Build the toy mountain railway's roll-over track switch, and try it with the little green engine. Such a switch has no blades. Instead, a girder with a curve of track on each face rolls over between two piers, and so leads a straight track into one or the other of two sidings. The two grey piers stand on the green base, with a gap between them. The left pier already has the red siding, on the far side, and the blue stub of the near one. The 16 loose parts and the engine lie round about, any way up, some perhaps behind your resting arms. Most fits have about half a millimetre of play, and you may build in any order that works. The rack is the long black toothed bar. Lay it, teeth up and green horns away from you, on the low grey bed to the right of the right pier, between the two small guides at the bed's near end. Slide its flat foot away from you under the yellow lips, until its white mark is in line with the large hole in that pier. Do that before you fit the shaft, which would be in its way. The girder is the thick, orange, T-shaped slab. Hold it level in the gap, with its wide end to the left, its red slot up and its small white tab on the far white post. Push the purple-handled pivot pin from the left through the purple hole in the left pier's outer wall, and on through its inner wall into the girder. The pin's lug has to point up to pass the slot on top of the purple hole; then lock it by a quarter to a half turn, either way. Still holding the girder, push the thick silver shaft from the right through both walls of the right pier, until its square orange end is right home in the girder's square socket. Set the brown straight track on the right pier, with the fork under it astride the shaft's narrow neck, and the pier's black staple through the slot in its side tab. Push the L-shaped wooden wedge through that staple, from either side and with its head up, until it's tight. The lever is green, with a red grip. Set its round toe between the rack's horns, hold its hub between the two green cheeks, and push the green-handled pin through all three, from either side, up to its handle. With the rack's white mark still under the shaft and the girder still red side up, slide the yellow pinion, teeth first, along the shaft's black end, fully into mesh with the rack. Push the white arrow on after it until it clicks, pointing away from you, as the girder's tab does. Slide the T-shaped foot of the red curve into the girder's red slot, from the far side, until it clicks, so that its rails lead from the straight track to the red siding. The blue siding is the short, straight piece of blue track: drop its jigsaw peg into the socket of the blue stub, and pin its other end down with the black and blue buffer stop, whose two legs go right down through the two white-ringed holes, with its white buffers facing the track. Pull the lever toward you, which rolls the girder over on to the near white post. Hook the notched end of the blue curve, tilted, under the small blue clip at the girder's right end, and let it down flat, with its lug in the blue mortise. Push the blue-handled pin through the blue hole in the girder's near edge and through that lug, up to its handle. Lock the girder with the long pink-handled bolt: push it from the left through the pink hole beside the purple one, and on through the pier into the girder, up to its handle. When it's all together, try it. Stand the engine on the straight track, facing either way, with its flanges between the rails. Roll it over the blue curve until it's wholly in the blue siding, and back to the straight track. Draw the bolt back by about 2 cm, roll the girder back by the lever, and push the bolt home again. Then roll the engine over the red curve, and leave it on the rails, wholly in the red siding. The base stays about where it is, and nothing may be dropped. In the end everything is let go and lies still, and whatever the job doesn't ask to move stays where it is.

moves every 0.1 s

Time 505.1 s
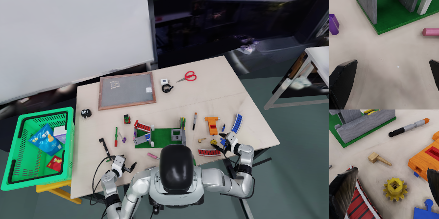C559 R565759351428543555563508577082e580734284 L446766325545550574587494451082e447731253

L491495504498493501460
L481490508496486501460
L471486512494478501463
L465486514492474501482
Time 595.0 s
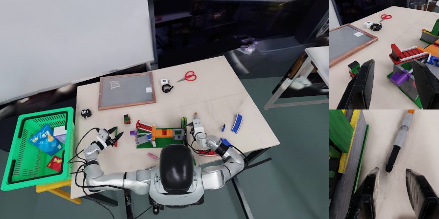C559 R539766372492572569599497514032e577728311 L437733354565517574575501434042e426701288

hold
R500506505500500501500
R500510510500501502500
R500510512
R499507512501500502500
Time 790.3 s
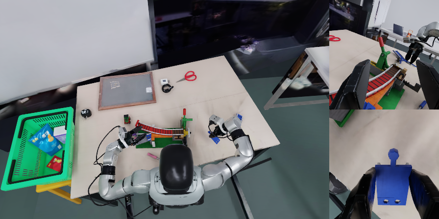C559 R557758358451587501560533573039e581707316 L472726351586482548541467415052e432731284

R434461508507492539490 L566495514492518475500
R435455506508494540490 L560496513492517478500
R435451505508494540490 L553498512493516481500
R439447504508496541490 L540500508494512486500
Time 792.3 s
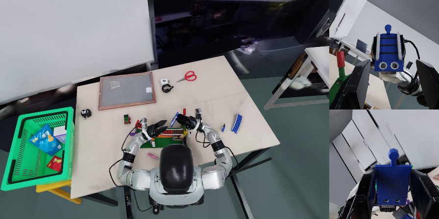C559 R509715365411459520495552585039e567736314 L498723357585456530505451413052e444743301

R499495498
R499497498
hold
hold
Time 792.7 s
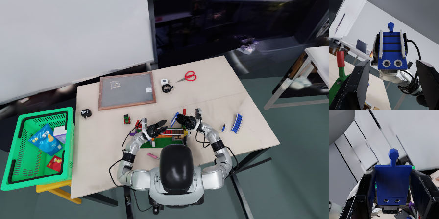C559 R509714364412457519494551586039e567736314 L498723357585456530505451413052e444743301

hold
hold
L507496502
L514491505500499499500
L515491505
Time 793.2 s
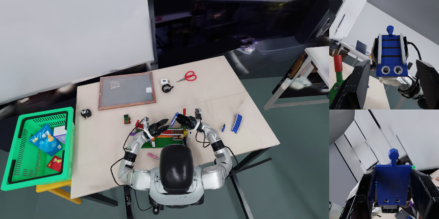C559 R508714364411458519494551586039e567736314 L501721358584456530505452413052e446743303

L511494504
L508497503
L506498503
L506498502
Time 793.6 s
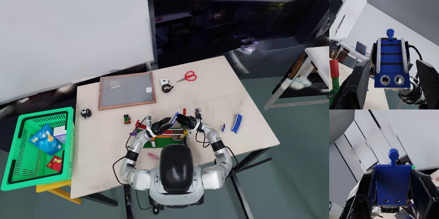C559 R508714364411458519494551586039e567736314 L504719359584455530506451413052e447743304

L506498502
L505498502
L504498502
L502500501
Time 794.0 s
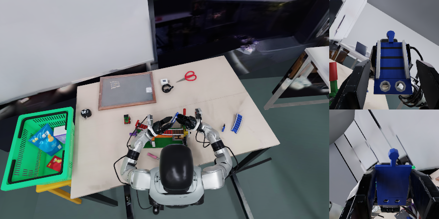C559 R508714364411458519494551586039e567736314 L505718360584456530506451413052e448743306

hold
hold
hold
L500501501499500500460
L500501500499500500460
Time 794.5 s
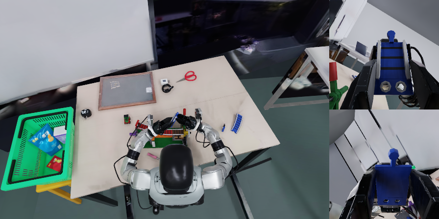C559 R508714364411457519494551586039e567736314 L505718360584456530506451413037e448743306

L500500500499500500463
L500500500500500500465
L500501500500500500465
L500501500500500500465
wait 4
R500500500500500500517
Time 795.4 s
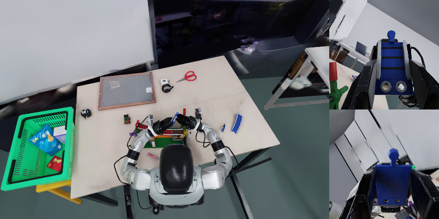C559 R508714364411458519494551586040e567736314 L505718360584456530506451413037e448743306

R500500500500500500517
R500500500500500500513
hold
hold
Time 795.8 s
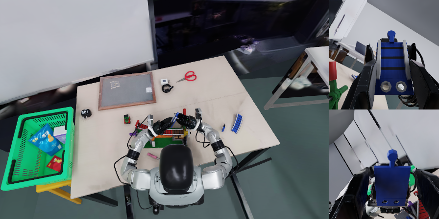C559 R508714364411458519494551586054e567736314 L506719360584456530505451413037e448743306

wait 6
R508504499
R516508497
R527513498501504495500 L490502496503500506490
R534517500503508490500 L480505491506500512490
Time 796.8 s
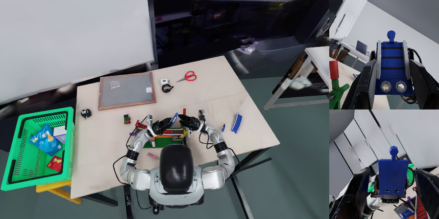C559 R515717363410460520497551586054e571735311 L503720359586459530508453412037e446742305

R542518501506514482500 L468511486509500521490
R545516500509516476500 L462514483511501526490
R549515501510519472500 L459518484510501532490
R550515503511520471500 L460519486509501534490
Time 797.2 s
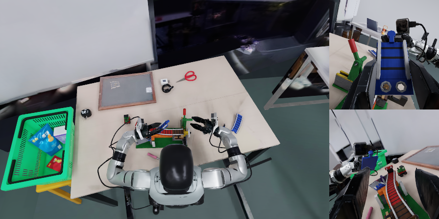C559 R529723363407482533523542588054e580730303 L491725354595482526519465408037e435734300

R551515504512520471500 L462520489508501536490
R552514504512520471500 L463521491506501536490
R548512504511519474500 L463521493504501537490
R544510504510517476500 L463521495503500537490
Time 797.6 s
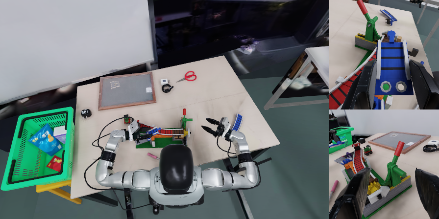C559 R546729363416508553554518582054e586723293 L478733350594524523528482406037e428721295

R535506504509513481500 L465519497501499535490
R528504504507510485500 L466518497500499533466
R517502503504507491500 L472515499500498526466
R511501502502504495500 L476513500500498521466
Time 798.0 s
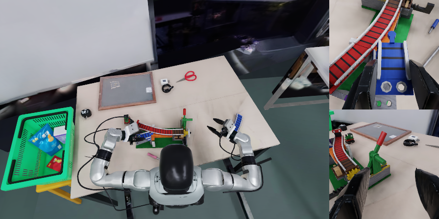C559 R555731364425517564565501576054e587721289 L466740348576561522531495405035e426710294

R506500501500502498500 L481510501500498516490
R505501501 L483509502500498514490
R506501501 L489511502500498509490
R506501501 L492512503501498505490
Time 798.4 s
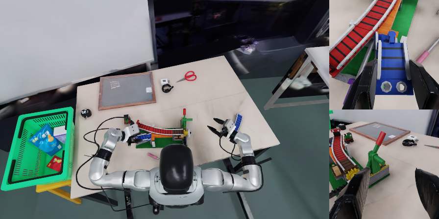C559 R555731364425517564565500576054e588720289 L462744347568570521532498405035e426707294

R505501501 L495507503501498503490
R504502501 L496502503
R503502500 L495500503
R502502500 L495499504
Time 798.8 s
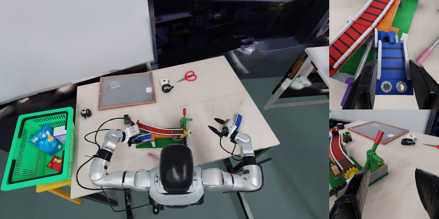C559 R556731364426518565566500575054e588720289 L462746347567571521532498405035e426708293

L495498504
L495498504
L496498503
L497498502
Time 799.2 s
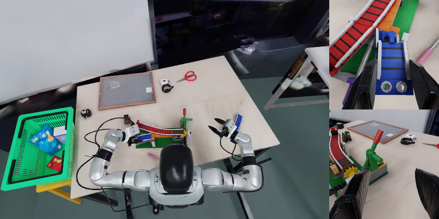C559 R556731364426518565566500575054e588720289 L462746347567571522532499405035e426708294

L498499501
hold
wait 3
L500503501
L499506502499499499490
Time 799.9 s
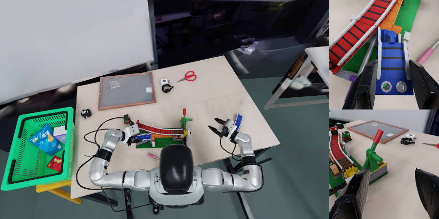C559 R556731364426518565566500575054e588720289 L461746348566572523533500406035e426708294

L499508502
L500508501
L501506500
L502505500
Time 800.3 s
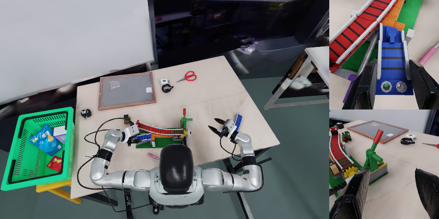C559 R556731364426518565566500575054e588720289 L461748348566572523534499406035e426710294

L502504500
L503503500500500499490
L502502500
L502503500500500498490
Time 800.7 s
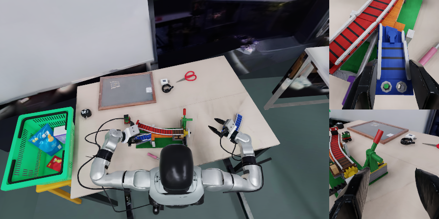C559 R556731364426518565566500575054e588720289 L461749348566571523534499406035e426710294

L501503500501500496490
L501504500502500495490
L501503500503500494490
L501502500503500493490
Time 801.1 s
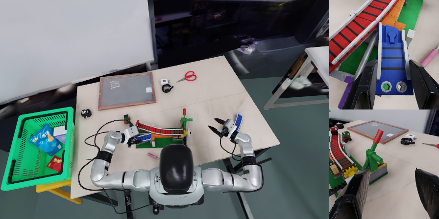C559 R556731364426518565566500575054e588720289 L461750348570567525534499406035e426713293

L501502500503501493490
L500502500503501492490
L500502500503501493490
L500502500503501494490
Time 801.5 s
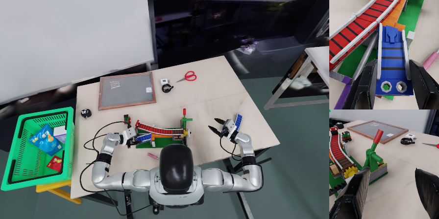C559 R556731364426518565566500575054e588720289 L461752348576560526534498406035e426716292

L500502500503500494490
L500502499503500494490
L500503500502500494490
L500502500502501494490
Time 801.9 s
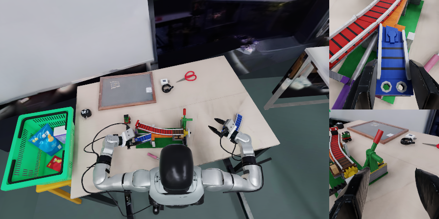C559 R556731364426518565566500575054e588720289 L461752348580553528534499406035e427719291

L501502500501501496490
hold
hold
hold
L501501499
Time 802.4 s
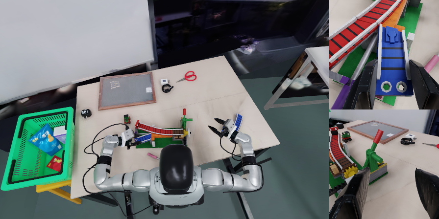C559 R556731364426518565566500575054e588720289 L461753348581551528533499406035e427720291

L500502500500500499490
L500502500
L500502499500500498490
L499503499
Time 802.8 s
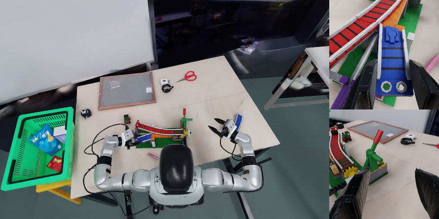C559 R556731364426518565566500575054e588720289 L461753348582550528533499406035e427721291

L499504498499499500490
L498504499
L498504499
L498504499
